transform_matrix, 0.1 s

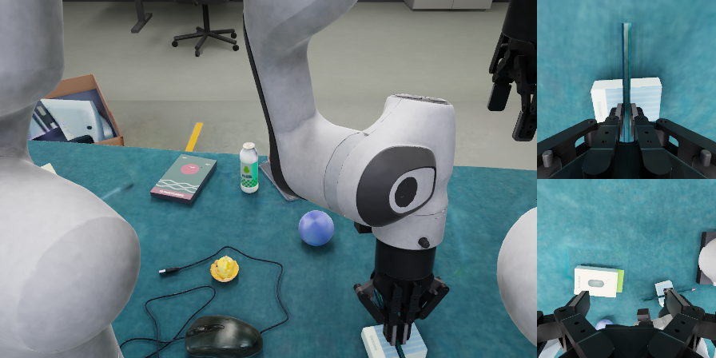R 319 -242 305, -5 -2 -100, -100 -2 5, 85. L 168 -125 42, -25 -6 -97, 23 -97 0, 8. Camera -208 13 566, 80 10 -59, 12 -99 0
right matrix: 0.023 -0.998 -0.054 0.319 -1.000 -0.022 -0.019 -0.242 0.018 0.054 -0.998 0.305; gripper: 0.085
left matrix: 0.940 0.229 -0.255 0.168 0.221 -0.974 -0.058 -0.125 -0.261 -0.002 -0.965 0.042; gripper: 0.008

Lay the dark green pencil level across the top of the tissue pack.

left matrix: 0.940 0.228 -0.254 0.168 0.221 -0.974 -0.057 -0.125 -0.260 -0.003 -0.966 0.042; gripper: 0.028
